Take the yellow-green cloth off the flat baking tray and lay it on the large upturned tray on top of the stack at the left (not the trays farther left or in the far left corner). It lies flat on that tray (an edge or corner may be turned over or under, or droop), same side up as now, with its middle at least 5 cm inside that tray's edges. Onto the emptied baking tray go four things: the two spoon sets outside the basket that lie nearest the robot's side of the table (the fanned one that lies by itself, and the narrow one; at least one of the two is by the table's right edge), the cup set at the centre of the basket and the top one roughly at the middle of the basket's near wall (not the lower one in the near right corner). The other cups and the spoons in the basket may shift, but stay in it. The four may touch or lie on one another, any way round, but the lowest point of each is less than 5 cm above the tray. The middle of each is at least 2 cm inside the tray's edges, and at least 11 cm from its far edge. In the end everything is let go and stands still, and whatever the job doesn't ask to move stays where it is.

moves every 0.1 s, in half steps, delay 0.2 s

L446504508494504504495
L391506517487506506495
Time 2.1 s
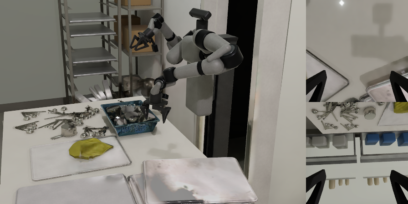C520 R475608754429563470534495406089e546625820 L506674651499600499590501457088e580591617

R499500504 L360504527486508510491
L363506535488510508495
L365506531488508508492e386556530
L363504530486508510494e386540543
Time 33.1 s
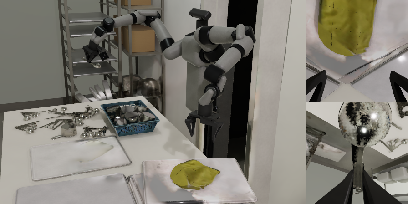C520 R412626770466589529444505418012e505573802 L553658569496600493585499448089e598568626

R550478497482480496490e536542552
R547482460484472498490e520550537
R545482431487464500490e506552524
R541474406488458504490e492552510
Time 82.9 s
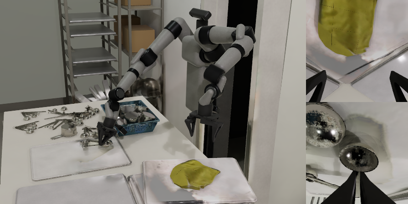C520 R440706649463590477554501416005e497613720 L553658569496600493585499448089e598568626

R503502497
hold
hold
hold
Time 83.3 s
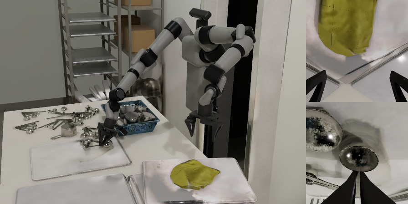C520 R440706649463590476554500416005e497613720 L553658569496600493585499448089e598568626

hold
R503498499503498499528
R503500499501500498528
R498498499500500500521
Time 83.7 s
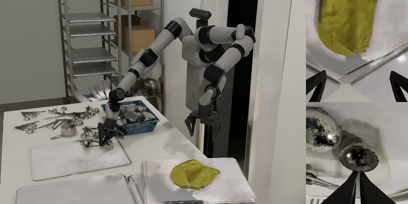C520 R441707649464590476555500416011e497613720 L553658569496600493585499448089e598568626

R495500502
R497500503
hold
hold
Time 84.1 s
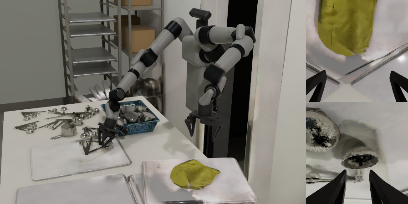C520 R441707648464590476555500416031e498613719 L553658569496600493585499448089e598568626

hold
hold
R497470501
R497442501
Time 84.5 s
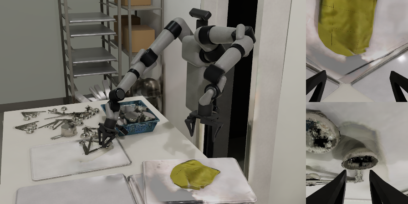C520 R442707648465591476555499417031e496610721 L553658569496600493585499448089e598568626

R486398508 L477502549503502499500
R480376520 L455504598503506499500
R477374538502502505500 L442502621504510501500
R476378549502502505500 L446498610500508500500
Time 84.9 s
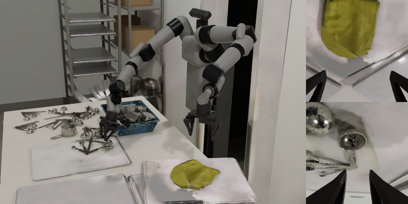C520 R444690647467591475556497417031e493602728 L549659579497600494584499446089e600567627

R478404582502514501506 L452498606501506498500
R475426612503526497506 L450502612503506499500
R467458635503534497510 L449502613503508499500
R465480641503536497507 L449502613503508499500
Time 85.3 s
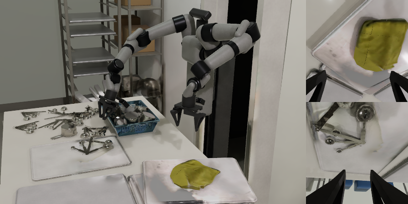C520 R441668663464591478547497412037e489587747 L536659605497600496580500440089e604565630

R473492641503536497510 L447504615501508498500
R476494640501536496507 L446506623503508497500
R475492638501536496510 L448506624505510498500
R473490637501536496507 L450506618503510499500
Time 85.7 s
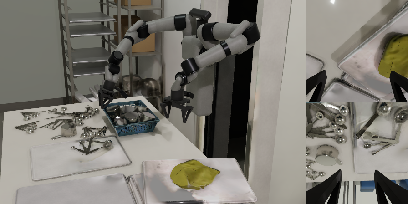C520 R436667690464592488523497403049e490580766 L526660629499600497577499436089e601567629

R478492635502534494510 L454508619503508497500
R480494635502534494507 L456510624505510498500
R480494635501534496510 L456512624503510497500
R482496634501534496507 L459514628503510497500
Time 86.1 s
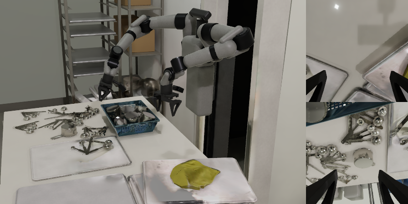C520 R432666716465594497500497400060e495576780 L515661652498600498573500432089e591573624

R483494632500536494510 L462516631497518501500
R484494630500534494508 L465518630489524502500e381538499
R482494634502534494510 L464518632485526505500e364534516
R485496637502534494507 L452508623481526510500
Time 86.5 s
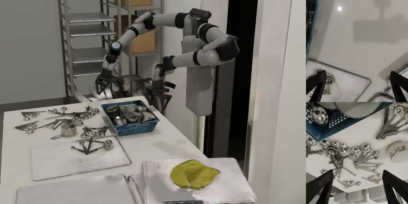C520 R429665738468595503480496402071e501573789 L509665675499600496567498426089e574582622

R488498636500534494510 L450506622483524511500
R489500634501534492507 L465516628485526505500
R487498634501534492510 L467518631485526507500e360510595
R488498630501532492507 L468518631485524507500e370494616
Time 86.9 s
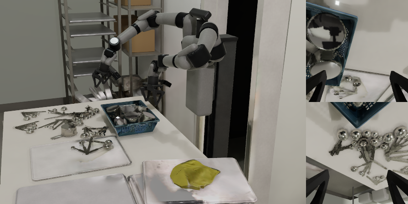C520 R424663765472596511457498410082e506572796 L500667699491598484554491416089e546589630

R496498575500518496500 L468512631484526509500
R504502525499506497500 L468510633484524509500
R507504494 L472516628483524506500e424498642
R504504489 L472518628485524507500e443490649
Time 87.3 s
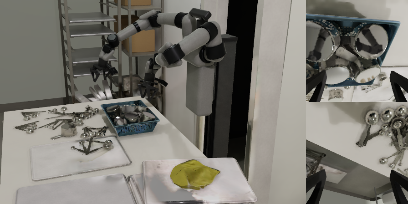C520 R422662783476596516443499418088e508572799 L492672726482595473540482410089e523591655

R504502489 L488508579492516505500
R504502489 L502500535500508500500
R503502492 L503504499
R502500494 L500504496
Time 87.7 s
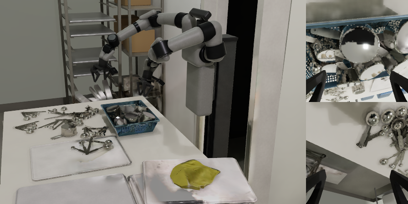C520 R422663782477596515444499417088e508572799 L489673740477592470532478408089e515591671

hold
hold
hold
hold
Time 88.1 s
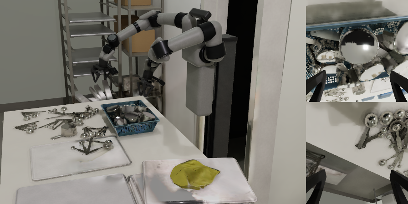C520 R422663782477596514444499417088e508572799 L489673740477593470532478408089e516591671

hold
L502540490501500498500
L501580479504500495500
L500582477
L492554486e498510510
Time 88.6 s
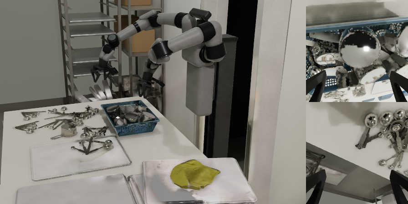C520 R423663782477596514444499417088e508572799 L490681737479593470532478408089e516593671

L486542493e498502516
L491544490
L494526498500502500460
L503510503500502500460
